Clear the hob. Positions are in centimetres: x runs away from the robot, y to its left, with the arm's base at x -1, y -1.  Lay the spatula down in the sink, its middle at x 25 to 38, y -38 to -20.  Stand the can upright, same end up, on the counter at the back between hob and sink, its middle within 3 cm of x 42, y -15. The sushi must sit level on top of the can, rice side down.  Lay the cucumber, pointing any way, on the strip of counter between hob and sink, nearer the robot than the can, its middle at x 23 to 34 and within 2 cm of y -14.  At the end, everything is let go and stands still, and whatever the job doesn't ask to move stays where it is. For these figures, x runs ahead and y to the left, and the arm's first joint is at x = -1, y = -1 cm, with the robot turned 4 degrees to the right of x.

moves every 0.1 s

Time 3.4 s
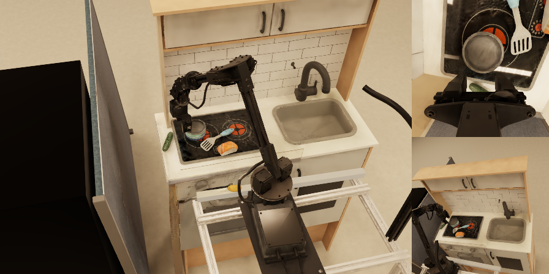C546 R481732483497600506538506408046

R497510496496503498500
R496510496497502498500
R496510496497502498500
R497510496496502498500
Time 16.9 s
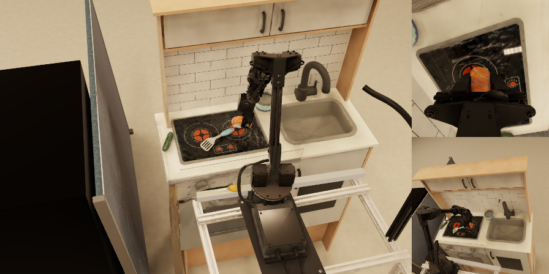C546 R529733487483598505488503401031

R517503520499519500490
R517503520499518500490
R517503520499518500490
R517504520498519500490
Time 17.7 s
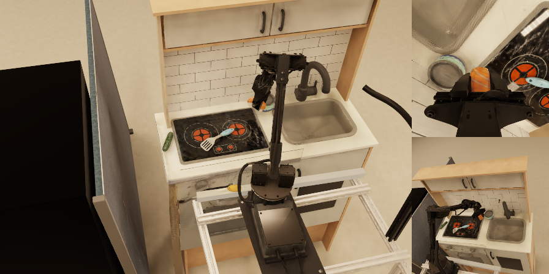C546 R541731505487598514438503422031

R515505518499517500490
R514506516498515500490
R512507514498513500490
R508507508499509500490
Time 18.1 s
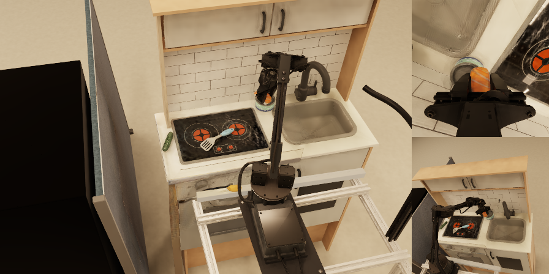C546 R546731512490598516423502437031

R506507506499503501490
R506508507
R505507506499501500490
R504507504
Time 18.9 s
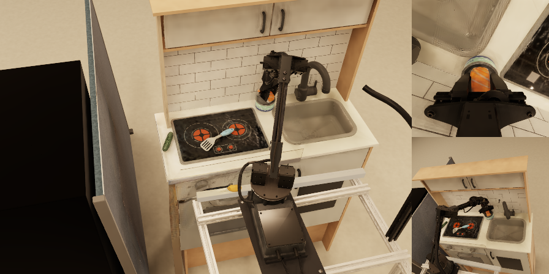C546 R549733517490598516421502439031

R500508500499500500515
R500507499498500500515
R500506499499500500512
R499506498
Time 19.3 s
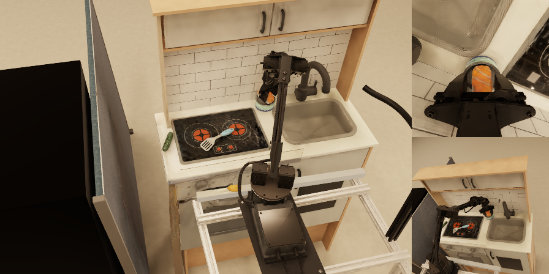C546 R549733517491598516421503439044

R499506498
R499506498
R499505499
R499503499
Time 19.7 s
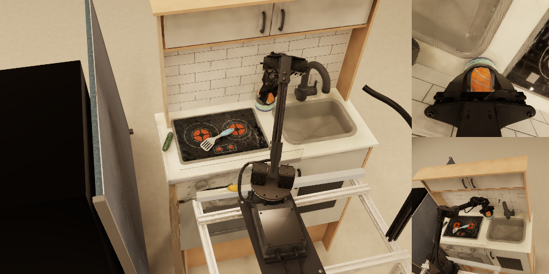C546 R549734517490598515421502439044

R499502499
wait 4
R499484500
R497470499
R487471494499502500500
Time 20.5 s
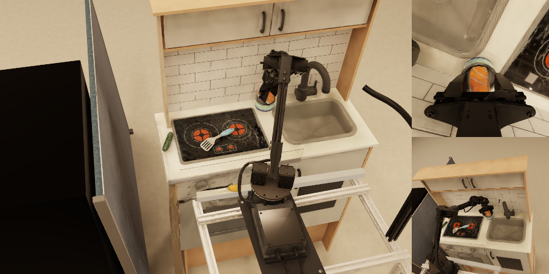C546 R549731516490599514420501441044

R479475491501504500500
R474487485499505500500
R470494484499505499500
R468496485500505499500
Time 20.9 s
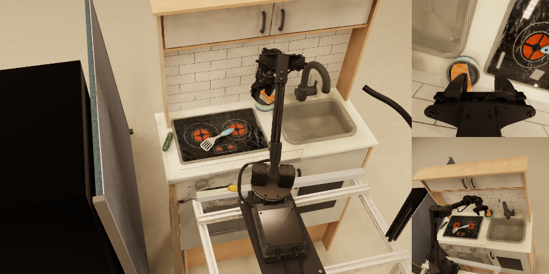C546 R541727510492599513413499451044

R466496483499506499500
R464496482499507499500
R463496482499507499500
R472496487
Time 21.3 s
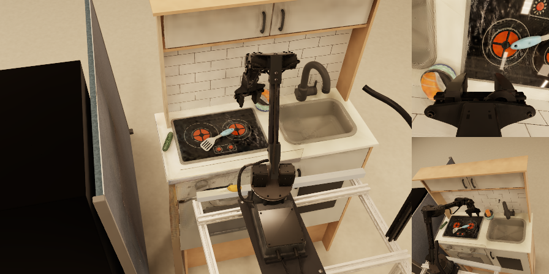C546 R529728503494599511407498463044

R471496487500502499500
R468497484500507499500
R473497488500503500500
R470497487500503500500
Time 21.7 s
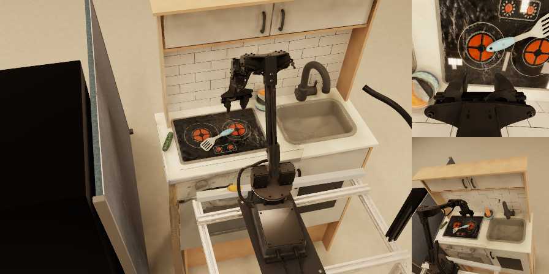C546 R520728498496599509404498473044

R467497484499507499500
R474497488
R471497488500502500500
R468498484499508500500
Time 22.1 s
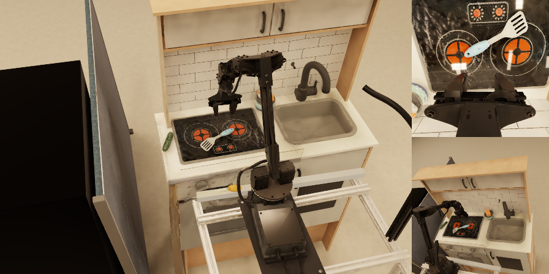C546 R510729493497600508401498486044

R475497487
R473498487500501500500
R469500484499507500500
R476500488
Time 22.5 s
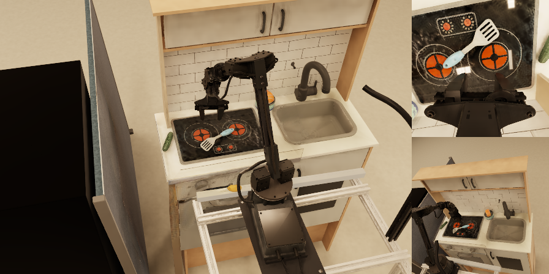C546 R500729488497600506400498495044

R473500488499501499500
R468500486499507499500
R474500488
R471500487498501499500
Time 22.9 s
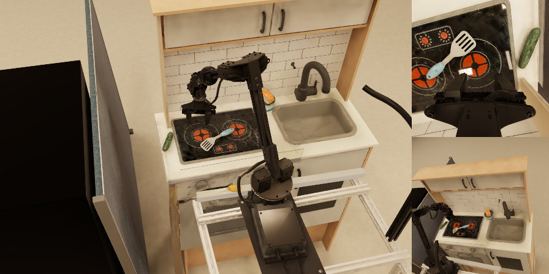C546 R491729484498600505400498505044

R468501486497507499500
R473502488499503499500
R473502486498502499500
R471502487498505499500
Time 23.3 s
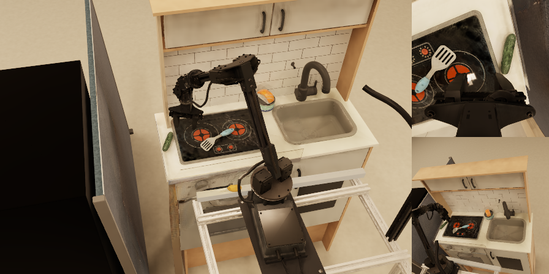C546 R482730480499600503401499516044

R471502487498504500500
R480502489499501500500
R485505492499500499500
R486506494499501499500
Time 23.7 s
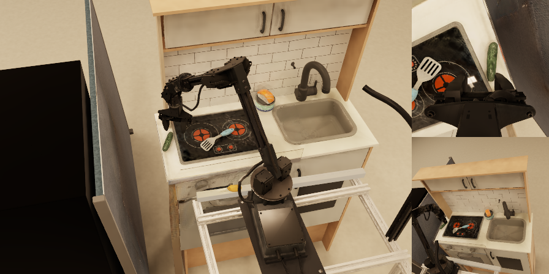C546 R474731478499600503402499520044

R487508493
R489506493499500500500
R491505495
R491504496499500500500
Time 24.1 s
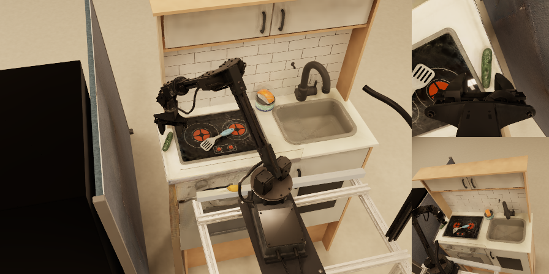C546 R472734476500600502402500521044

R491504496
R491504495500500500500
R492504496
R494502497
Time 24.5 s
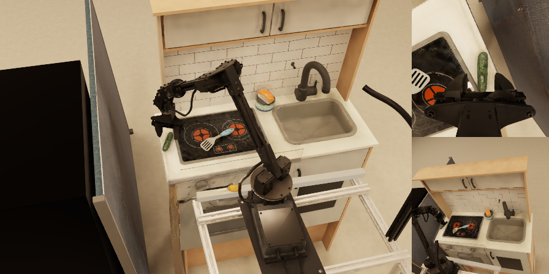C546 R470735475500600501403500522044

R496501498
R497500498
R497499499
R497499499
R497499498
R497499499
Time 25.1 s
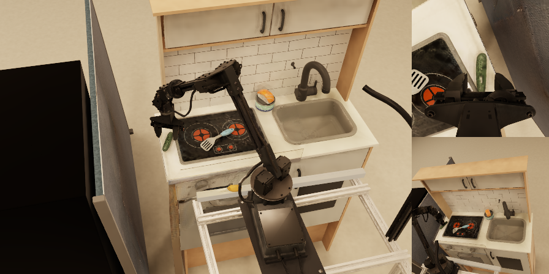C546 R469735475500600501402500522044

R498499500
hold
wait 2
R501510500
R502520501
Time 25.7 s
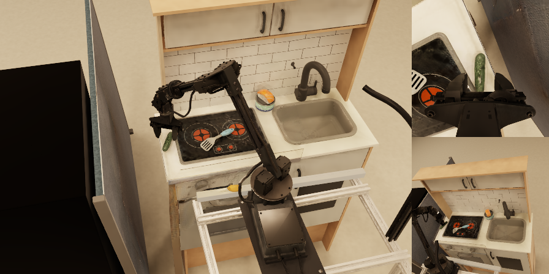C546 R469737475500600502402499522044

R502522501
R502520501
R502512501499501500460
R503509499498501499460
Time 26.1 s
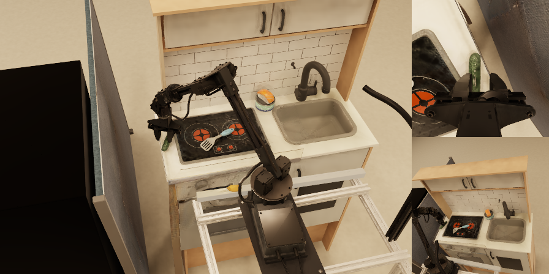C546 R466740477497600504403496522020

R505508498498500498470
R506507498498500498490
R507509496498500498500
R507509497
R505507497
R509497495
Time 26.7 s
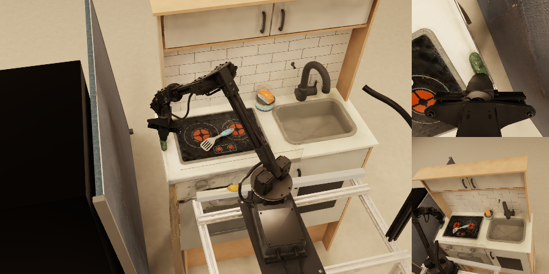C546 R466739477497600504403496522000

R514488494
R515480493
R514473495
R504475502
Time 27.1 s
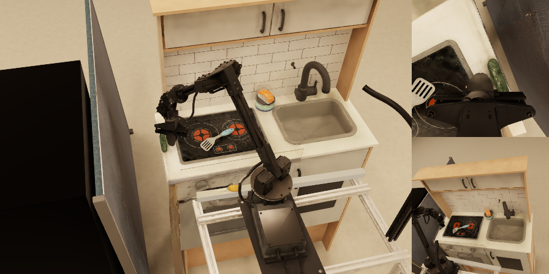C546 R473738472502600498403502522000

R498480507504500503500
R498487506502500502500
R498488505
R499489505
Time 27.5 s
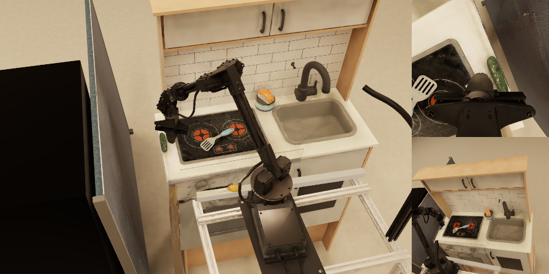C546 R473737472501600499403502522000

R498489506502500502500
R498491505
R499494502
R500497501
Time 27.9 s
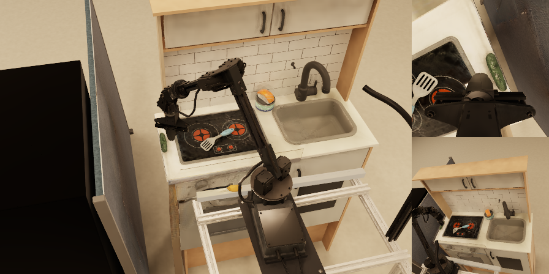C546 R473735473500600500403500523000

R499498501
hold
hold
R495503500501493500535
R491506499500487500535
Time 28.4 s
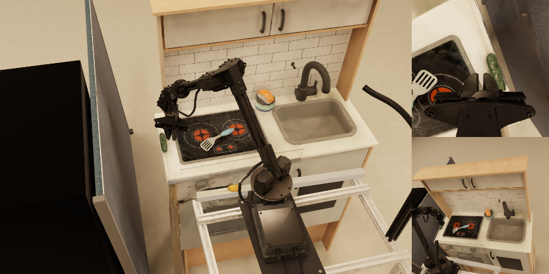C546 R472734473500600500401500517020

R491507499500489500524
R492507500500488500506
R492508499500485500500
R491508498500488500500
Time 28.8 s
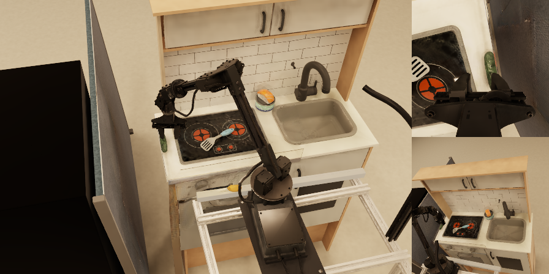C546 R470735475499600501400499500034

R491508497500488499500
R491508498499486499500
R492508498499486499500
R494507497499493499500
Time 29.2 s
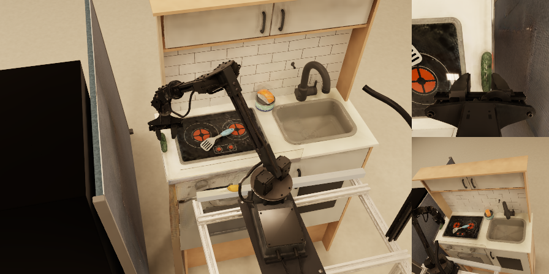C546 R468736475499600501401499483034

R496505497
R498504497
R498504497
R498504497
R498504497
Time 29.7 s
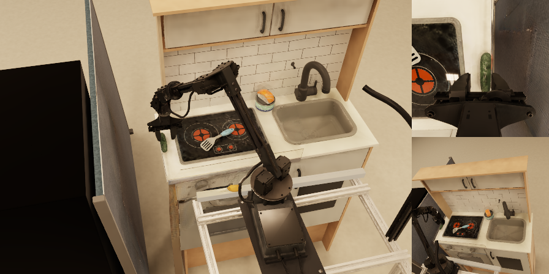C546 R468737475500600501402500482034

R498503497
R499502498
hold
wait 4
R500504502
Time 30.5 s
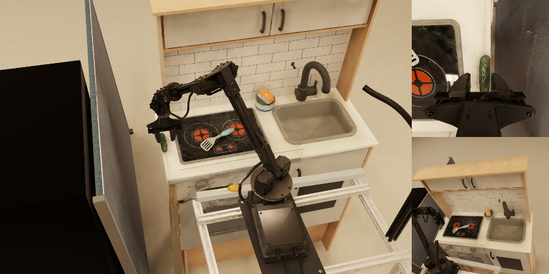C546 R467738474500600500402500481034

R499508503
R503509502
R507507502
R507503502
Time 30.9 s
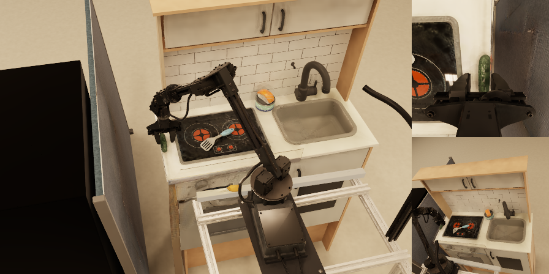C546 R467740475500600501402500481035

R507501503
R508498502
R510499503
R512500504
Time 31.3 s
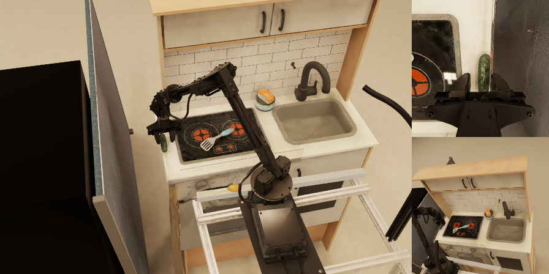C546 R467740475499600502402499479035

R511500503
R509500503
R509500503
R510500502
R510500502
R510501503
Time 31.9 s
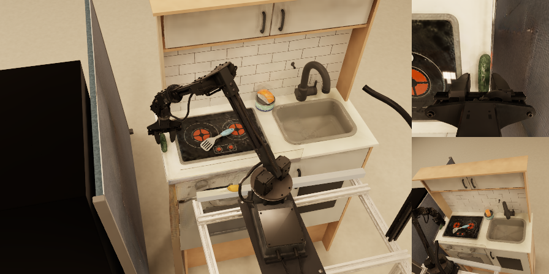C546 R467740475498600502402498479035

R508501502
R507501502
R506500502
R502498501
R499496501
R498496500
R497496502
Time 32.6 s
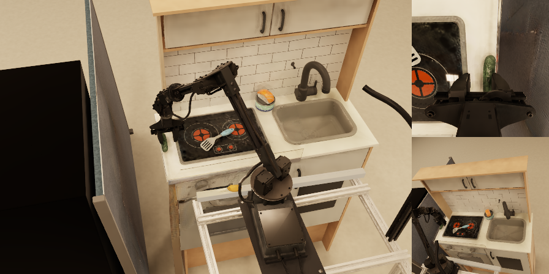C546 R469740475500600500402500481036

R493494498501506505500
R494493494499512509500
R494493496498515511500
R494492499499515510500
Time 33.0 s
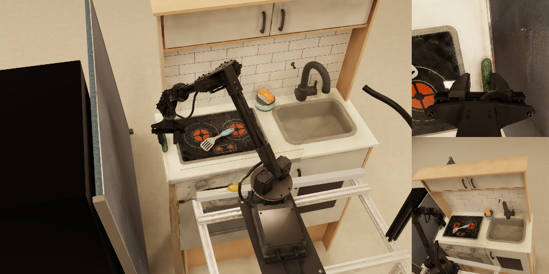C546 R469739473491600497400491496035

R494493499498515510500
R494495499498515510500
R494496500499509506500
R495495501501502503500
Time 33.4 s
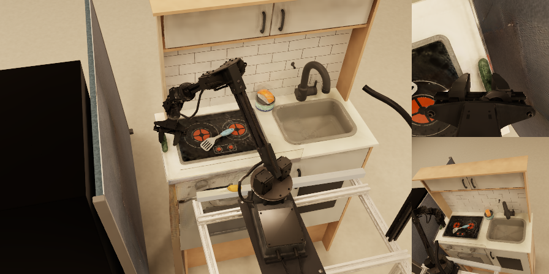C546 R469739473482598495402483512035

R494496500
R493496500
R493496500
R492495500
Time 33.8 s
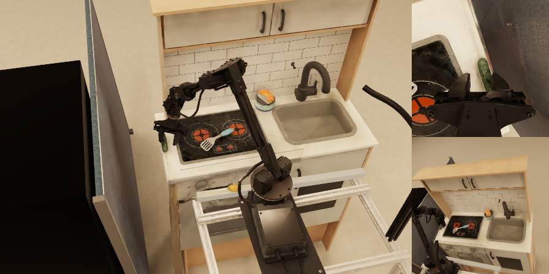C546 R469739473481598495402482513035

R494496500
R495498500
R496498500
R498499500
hold
R499504500
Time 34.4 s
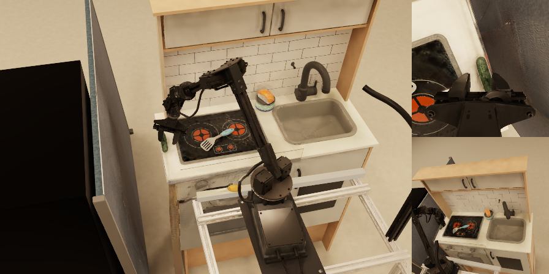C546 R469738473480598496403481513035

R499508500
R500510498
R501509498
R505509498
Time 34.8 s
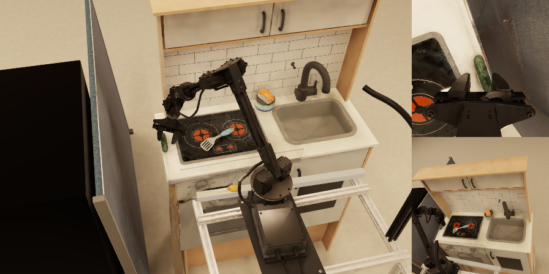C546 R468739474479598498403479514035

R508507499
R512506500
R516506501
R517505502
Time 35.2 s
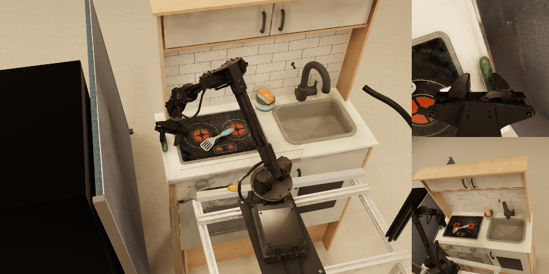C546 R471740474479598497403480511035

R518504504
R516504503
R513503503
R509496502
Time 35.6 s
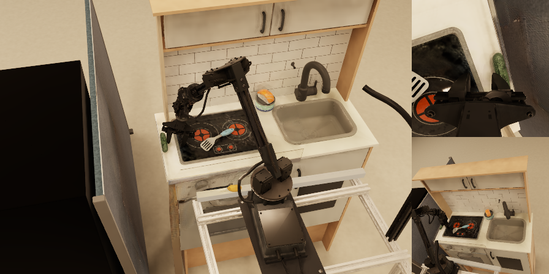C546 R475741474480598496403480512035

R505490502
R498492501501495496500
R494497500502489493500
R493501498501491494500
